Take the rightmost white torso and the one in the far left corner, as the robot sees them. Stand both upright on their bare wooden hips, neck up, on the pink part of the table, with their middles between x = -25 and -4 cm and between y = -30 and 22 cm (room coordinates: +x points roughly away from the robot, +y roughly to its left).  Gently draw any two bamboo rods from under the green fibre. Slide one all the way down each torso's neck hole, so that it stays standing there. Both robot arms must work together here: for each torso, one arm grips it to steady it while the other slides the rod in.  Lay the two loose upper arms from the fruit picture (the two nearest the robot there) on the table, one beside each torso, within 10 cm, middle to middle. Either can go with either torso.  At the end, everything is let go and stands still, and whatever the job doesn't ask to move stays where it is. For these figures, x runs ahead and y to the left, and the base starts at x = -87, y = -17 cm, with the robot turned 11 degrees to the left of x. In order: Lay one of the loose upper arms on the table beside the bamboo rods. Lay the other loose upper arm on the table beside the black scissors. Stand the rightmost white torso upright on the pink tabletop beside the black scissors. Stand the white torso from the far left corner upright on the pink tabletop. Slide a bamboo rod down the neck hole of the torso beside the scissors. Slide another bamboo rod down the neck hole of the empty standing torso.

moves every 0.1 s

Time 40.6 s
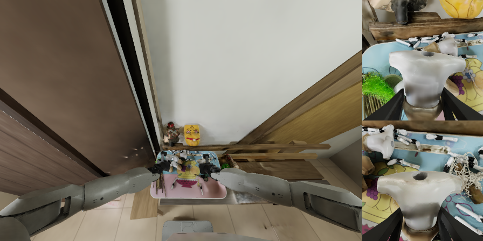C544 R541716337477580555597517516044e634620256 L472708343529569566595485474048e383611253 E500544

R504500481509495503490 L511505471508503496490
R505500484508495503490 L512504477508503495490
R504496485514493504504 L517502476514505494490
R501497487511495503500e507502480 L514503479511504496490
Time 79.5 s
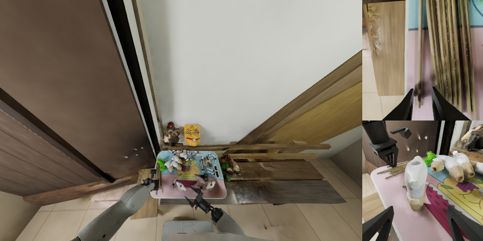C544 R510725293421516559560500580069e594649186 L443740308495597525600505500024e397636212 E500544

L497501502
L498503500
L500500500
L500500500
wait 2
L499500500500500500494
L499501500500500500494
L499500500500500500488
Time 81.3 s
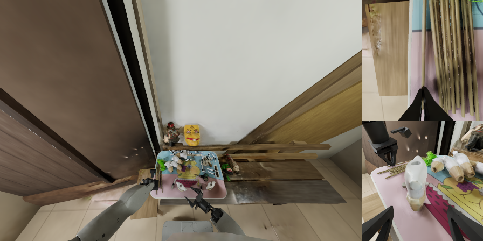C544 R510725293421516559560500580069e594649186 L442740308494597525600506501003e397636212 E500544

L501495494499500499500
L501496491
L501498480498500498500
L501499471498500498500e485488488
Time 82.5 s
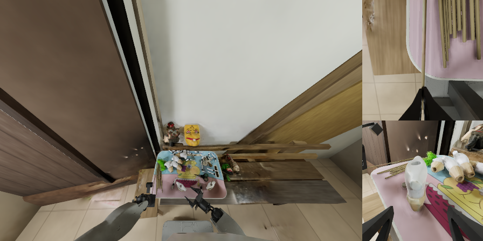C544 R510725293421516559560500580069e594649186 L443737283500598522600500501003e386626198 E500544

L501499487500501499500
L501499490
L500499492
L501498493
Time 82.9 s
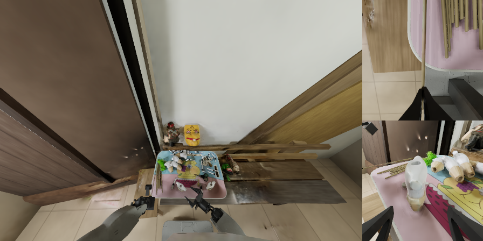C544 R510725293421516559560500580069e594649186 L442736280501598522600499501003e385624197 E500544

L501499491
L501499491e501499491
L501499492e501499491
L502499493
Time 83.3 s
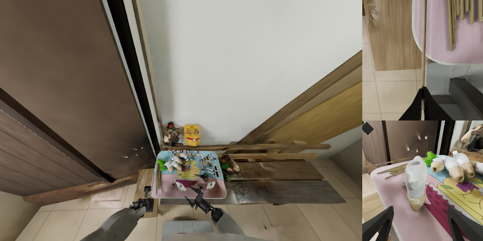C544 R510725293421516559560500580069e594649186 L441736278500597522600500501003e385623194 E500544

L504499497
L503499499
L503499500
L503499500
L503498500
L502499500
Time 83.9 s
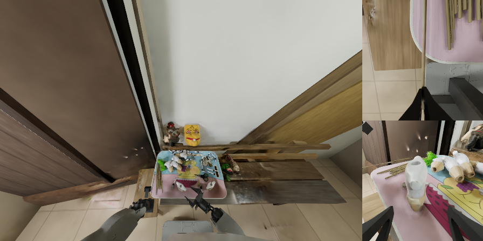C544 R510725293421516559560500580069e594649186 L441736278500597522600499501003e385623194 E500544

hold
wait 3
R491498503 L505496489
R482497505500499499500 L509494477
R479497508 L521496475500499499500
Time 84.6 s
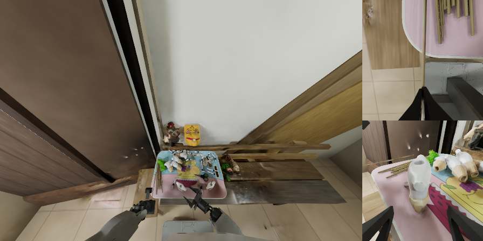C544 R507726293421517559559500580069e593650186 L445734274501597523600499501003e385623192 E500544

R482496511 L529499477499498500500
R488497511 L529498487
R489500510 L535498496501498498500e525518486
R488502510 L536499501501497499500e531522487
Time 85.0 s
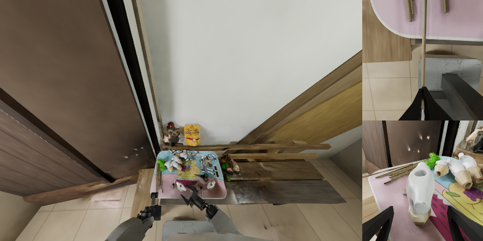C544 R502726297421517559559500580069e589651189 L456735269500597523600499503003e391627187 E500544

R489501509 L532501499500497499500
R487499511 L527502498
R486500513 L519502500499499500500
R490500509 L509504503e518510494
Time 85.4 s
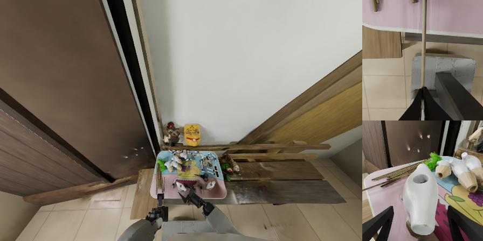C544 R498727300421517559560500580069e585653192 L466736268501598522600498504003e399633185 E500544

R495497505 L506505505499499499500e517509494
R499498502 L503507500498499499500
L501509496496499500500
R500499501500500500460 L500506496497500500525
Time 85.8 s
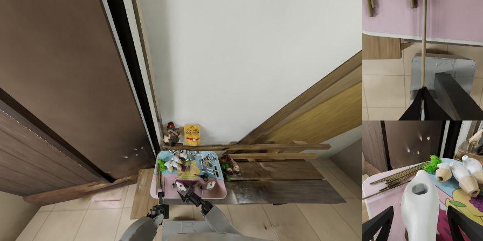C544 R496726301421516559560500580062e584653193 L466739269500598520600498506007e404636184 E500544

R500499500500500500460 L501501500499500500525
R499499500500500500474 L500499502500500500516e503500497
R500499500500500500494 L500498502
R500499500500500500494 L502499498
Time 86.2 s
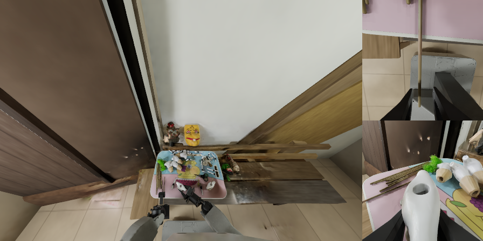C544 R496726301421516559560500580035e584653193 L467739269501598519600498505026e405637184 E500544

R500499500500500500494
R501499500500500500504
L499494508
L499490516
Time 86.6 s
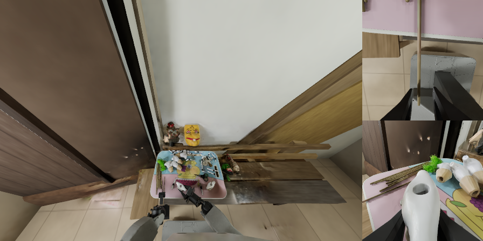C544 R496726301421516559560500580035e584653193 L467739269501598518600498505026e405637184 E500544

L498492529499499501500
L498495540498499501500
L501496535
L500497534499500500500
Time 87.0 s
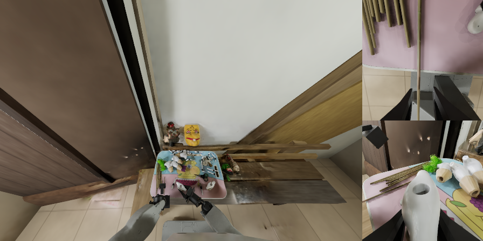C544 R496726301421516559560500580035e584653193 L467737281500599516600499506026e408640191 E500544

L499499532497500501500
L497500527
L503497529500500500500
L501497526499500500500
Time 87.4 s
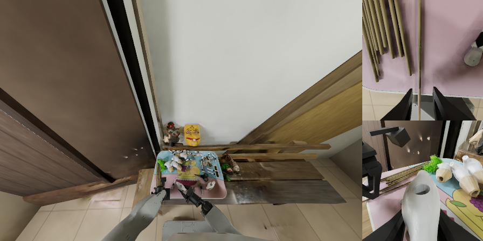C544 R496726301421516559560500580035e584653193 L466737291499599513600501505026e411644199 E500544

L500499523
L499498521499499500500e497500524
L500497515e492497522
L496496515
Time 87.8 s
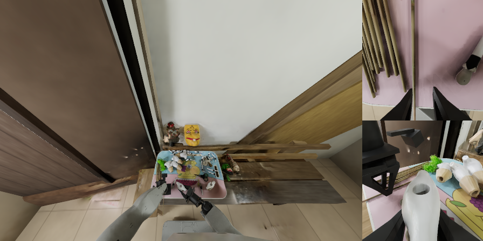C544 R496726301421516559560500580035e584653193 L467737298500599511600500505026e412645207 E500544

L495498512500500501500
L497500509
L499499509e493495518
L501497511499500500500e490494521
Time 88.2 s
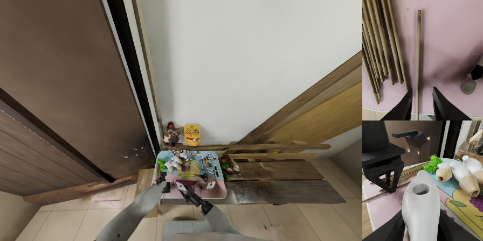C544 R496726301421516559560500580035e584653193 L466738299499600510600501506026e411644210 E500544

L496496514
L494496513
L496498506
L498498502e495496506
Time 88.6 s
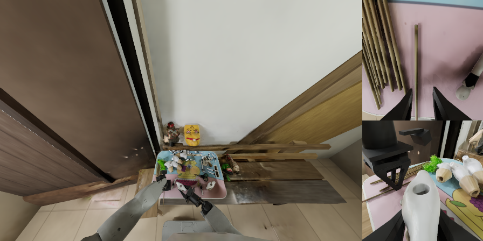C544 R496726301421516559560500580035e584653193 L467737303499600509600500506026e409643214 E500544

Le495496506
L496498503
L498498503
L499498503
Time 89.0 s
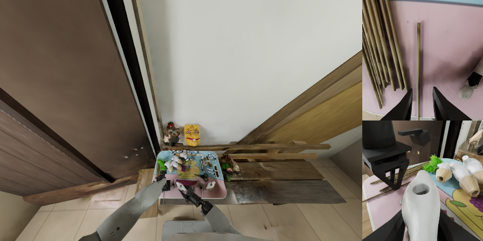C544 R496726301421516559560500580035e584653193 L466737302499600509600501505026e408643215 E500544

hold
hold
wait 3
L500501500
L500504500
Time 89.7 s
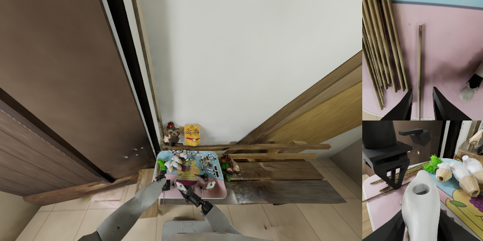C544 R496726301421516559560500580035e584653193 L465738303498600509600501506026e408643216 E500544

L500505501500500501500
L501504501e494495511
L504504500e493494512
L500503503
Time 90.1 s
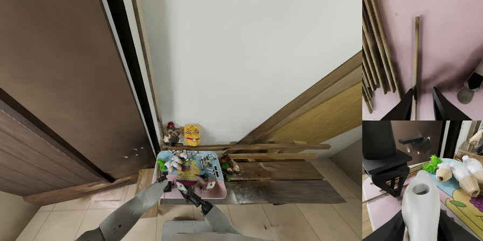C544 R496726301421516559560500580035e584653193 L468740301499600508600501505026e407642218 E500544

L494500506
L494500504
L495500503501500502494
L495500503501500502494
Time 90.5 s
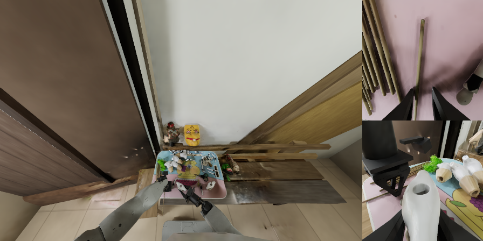C544 R496726301421516559560500580035e584653193 L468741302499600508600501504022e407642219 E500544

L494500503501500502488
L495499501501500501489
L495498501500500501491
L498499498500500501494
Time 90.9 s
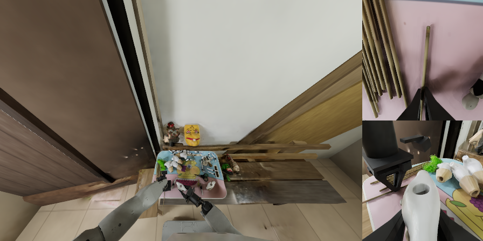C544 R496726301421516559560500580035e584653193 L466741303497599510600502505004e407642219 E500544

L501499498500500500495
L502499498
L503499498
L502499498
L502486499501501499504
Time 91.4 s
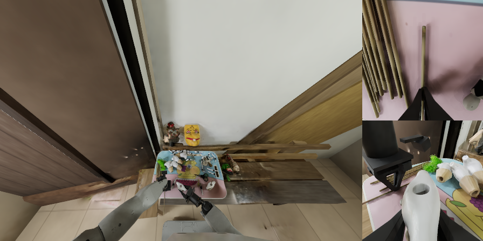C544 R496726301421516559560500580035e584653193 L466740303497599510600503505003e406641219 E500544

L501474498502502499500
L500459498504503498500
L498451497506503497500e468478494
L500451496511505495500e462472492
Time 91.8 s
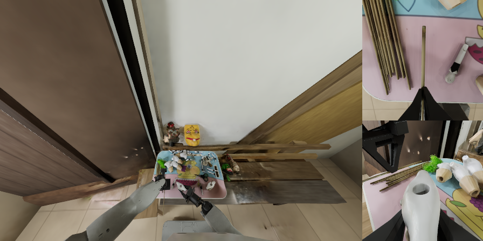C544 R496726301421516559560500580035e584653193 L467723304502598518600498502003e398636216 E500544

L498453499515507495500
L499462497515508495500
L502470494514508494500
L503474495515508494500
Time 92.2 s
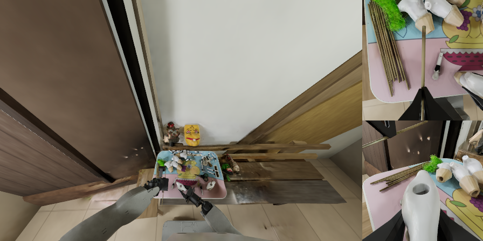C544 R496726301421516559560500580035e584653193 L469708305514591540599489490003e385626212 E500544

L502475496515507494500e480479484
L502476496515507494500e482479484
L505477493515507494500
L506476496515508494500
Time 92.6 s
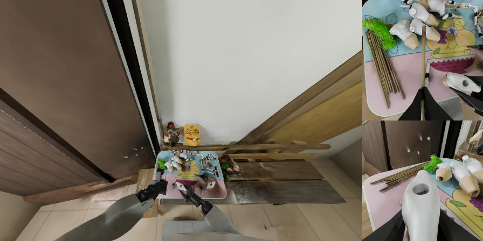C544 R496726301421516559560500580035e584653193 L471698304527578557596484476003e378618207 E500544

L504476497515508494500
L505478497515507494500
L507480495515507494500
L510482494515508494500
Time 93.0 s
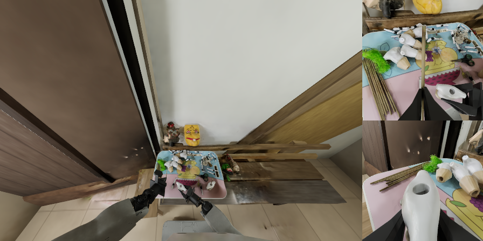C544 R496726301421516559560500580035e584653193 L473689305538562569592483464003e374613205 E500544

L510482495515508494500
L510483496515507494500
L511484496515507494500
L513487495515508493500
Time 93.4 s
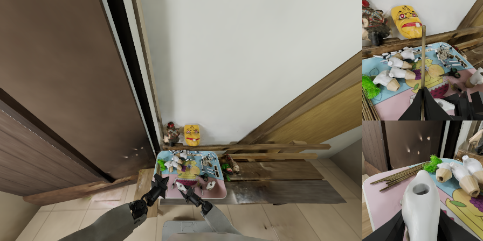C544 R496726301421516559560500580035e584653193 L479680304554537576584485448003e373611203 E500544

L515488495515508493500
L515489496515507494500e510511492
L518488496515507493500e512514492
L520491493514507492500
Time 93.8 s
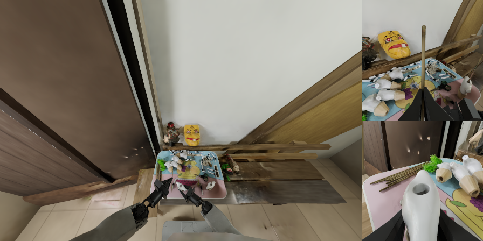C544 R496726301421516559560500580035e584653193 L486675302565515575576490436003e376615201 E500544

L518489496515507493500
L517490498513506494500
L517492499511505495500
L515495499508504496500
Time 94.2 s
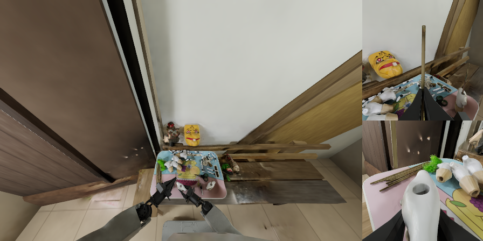C544 R496726301421516559560500580035e584653193 L492672301571496570570497429003e381620201 E500544

L512497499505502498500
L509498499503501499500
L509499499
L509500499502501499500e510508495
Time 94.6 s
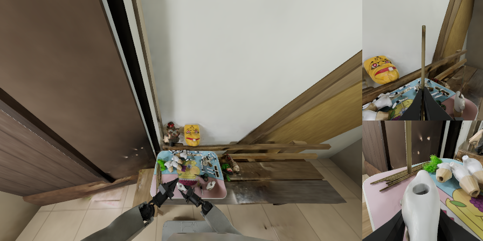C544 R496726301421516559560500580035e584653193 L495672300572493569569498427003e383623201 E500544

L509499499e510508495
L509500498502500498500
L505500498
L502500499
